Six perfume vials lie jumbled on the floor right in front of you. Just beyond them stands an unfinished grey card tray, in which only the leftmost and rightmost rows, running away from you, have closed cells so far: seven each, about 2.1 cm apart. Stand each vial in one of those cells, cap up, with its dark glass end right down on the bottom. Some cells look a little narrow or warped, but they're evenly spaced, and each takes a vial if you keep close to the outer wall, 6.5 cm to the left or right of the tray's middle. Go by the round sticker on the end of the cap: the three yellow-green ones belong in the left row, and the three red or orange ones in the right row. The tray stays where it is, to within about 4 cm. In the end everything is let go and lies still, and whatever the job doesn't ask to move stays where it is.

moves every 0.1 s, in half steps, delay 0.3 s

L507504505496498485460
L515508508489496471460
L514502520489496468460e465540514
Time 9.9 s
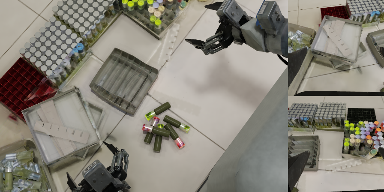C575 R533720357431559542551498586101e660641287 L469719276448559561575498566101e564643166

L516504526489494468460e456548519
L525518526487496469471
L528522531487494469483
L533534527481498471495e288520473
L538540531480496467500e324528514
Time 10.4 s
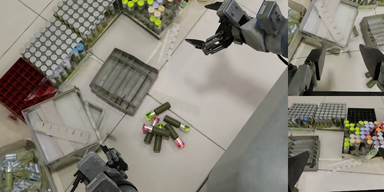C575 R533720357431559542551498586101e660641287 L474723278464577552569485571043e555650169

L538544531480496470500
L532544533481494471500
L540550532480492470500e434548573
L534552532480492473500e447546580
L537554535479492471500
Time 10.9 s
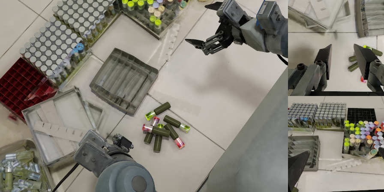C575 R533720357431559542551498586101e660641287 L484732285486592538559477578033e518658170

L537556532479490471500
L534554532477490472500e461532587
L536556525474490472500e444520583
L526554525474492475500
L526550522475492476500
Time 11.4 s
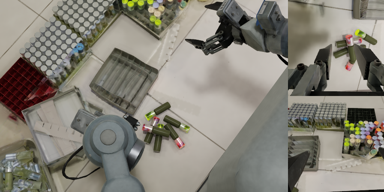C575 R533720357431559542551498586101e660641287 L495745293510597520545478586033e510670190

L516534513483494486500e458500550
L511530507484494487500e448492538
L507528502483496488500
L508526506483496488500
L511520507488496489500e464490535
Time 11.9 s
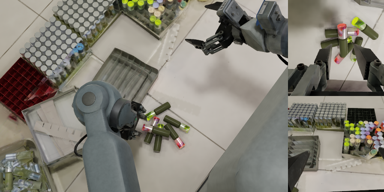C575 R533720357431559542551498586101e660641287 L503755298529596504535486592033e500674208

L505518503488496492500e456486529
L499518498488498495500
L501516502489498493500
L507514502490496491500e470488533
L507514502488496492500e460482533
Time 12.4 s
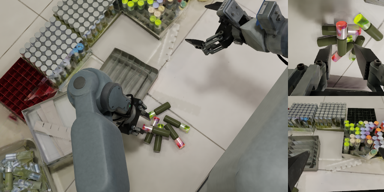C575 R533720357431559542551498586101e660641287 L505760300538592494531494595033e491672218

L493514498489498496500
L496508498
Le490494503
Le490496501
hold
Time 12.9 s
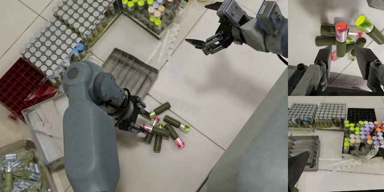C575 R533720357431559542551498586101e660641287 L506763301544589487528500596033e486670225

L496502498
hold
hold
hold
hold
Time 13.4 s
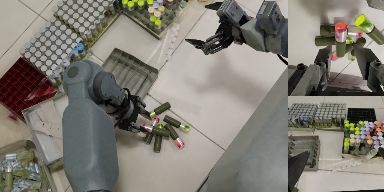C575 R533720357431559542551498586101e660641287 L507763301544589487528500596033e484669225

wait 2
L499508498504498507500
L497518497506498513500
L505520496504500507500e480488491
L508518501e468482506
L494516499
L497510497
L500510497e478486508
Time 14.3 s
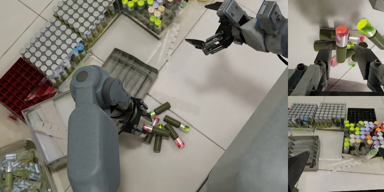C575 R533720357431559542551498586101e660641287 L507766300540591490527499596033e483668223

L501514502e473482512
L495514497
L497510497
L500506500
L501504502500500500468e485490507
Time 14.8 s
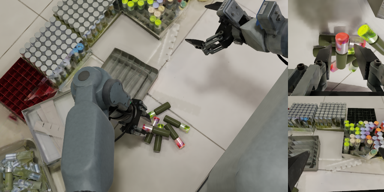C575 R533720357431559542551498586101e660641287 L506769300539591490527499596033e478665225

L503502503500500500468e485490507
L497500500498500501478
L497500500498500501484
L499500498500500500484
L500500500500500500484
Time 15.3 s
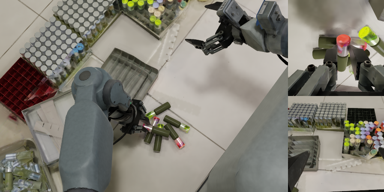C575 R533720357431559542551498586101e660641287 L507770300540591489527499596017e476664226

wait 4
L500492500
L500482500
L501464502
L500450503
L496446517517508504490e469476469
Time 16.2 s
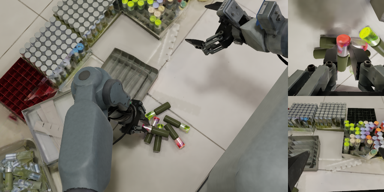C575 R533720357431559542551498586101e660641287 L506770300539591489527500596017e475663226

L490448529532514510490e466470453
L490452535536518512490
L496454542536518512490
L494460549536518512490
L494464549534518513490
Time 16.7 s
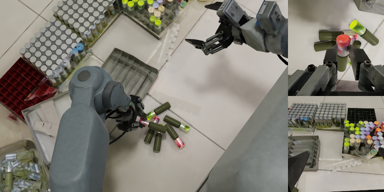C575 R533720357431559542551498586101e660641287 L504759303534594499533489594017e470659219

L489470553534516516490
L489472556533516517490
L488476557531518518490
L486480561529518520490
L483484564528516521490
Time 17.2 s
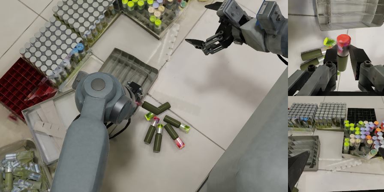C575 R533720357431559542551498586101e660641287 L500751316522594524549468581017e468656212

L481486565528514521490
L485488567529514523490
L483492564528514524490
L486496561526514525490
L485498560525514526490
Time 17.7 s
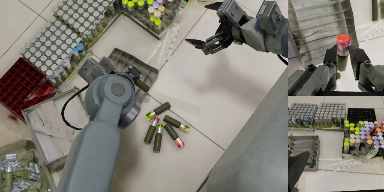C575 R533720357431559542551498586101e660641287 L494747332509588547567460563017e467656213

L487502553522512526490
L487504544520510525490e516516513
L493504529514506517490e516514507
L497508521512504514490
L495504525514506517490
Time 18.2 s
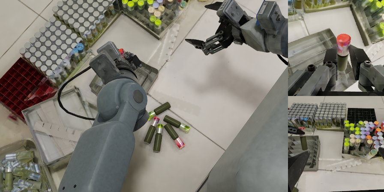C575 R533720357431559542551498586101e660641287 L489745348495575565583466545017e468657217

L498506520510506515490
L499508514507504512490
L501502510505502506490
L501504507506502508490
L500504513509504514490
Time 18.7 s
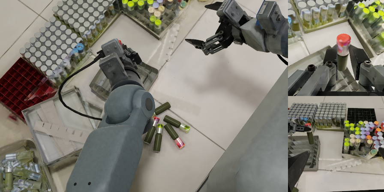C575 R533720357431559542551498586101e660641287 L487746354488566574589474538017e471659219

L502508514510504515490
L500506513510504515490
L501506504505502509490
L503506500
hold
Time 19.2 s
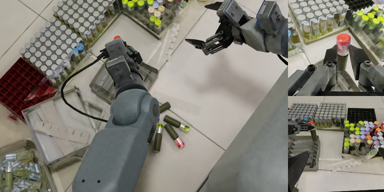C575 R533720357431559542551498586101e660641287 L486747357483559579592481534017e472661221

hold
L503498503
L503498503
hold
hold
hold
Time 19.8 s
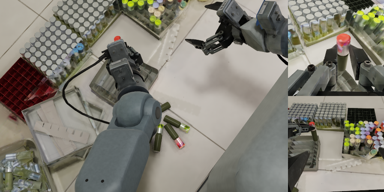C575 R533720357431559542551498586101e660641287 L486748357482557580593483533017e473662221

L500514500
L500528500497500497490
L502530499
L500522500
L501516502
L503514503
L501510502
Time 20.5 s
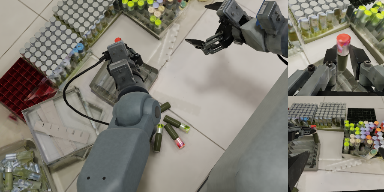C575 R533720357431559542551498586101e660641287 L486752357483558579593483533017e474662223

L500508503
L497506503
L495504504
L495502504
L493502504
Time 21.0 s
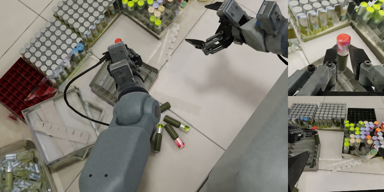C575 R533720357431559542551498586101e660641287 L486754358483558579593483533017e475663224

L494504502
L494506502
L498506501501500502490
L498506501
L503508497502500506490
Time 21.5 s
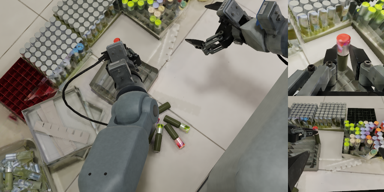C575 R533720357431559542551498586101e660641287 L485755359483558579593483533017e475663225

L506508495505500509490
L509510492505500509490
L508512491505500509490
L508512491506500511490
L508514491506500511490
